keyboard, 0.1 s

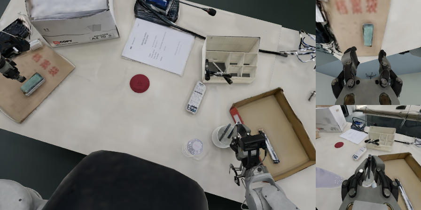R 279 818 115, -19 25 95, 98 0 20, 10. L -552 864 329, 0 100 0, 77 0 -64, 60. Camera 1012, 0 97 23, 100 0 0

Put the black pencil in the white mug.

R> f11 s1 x10
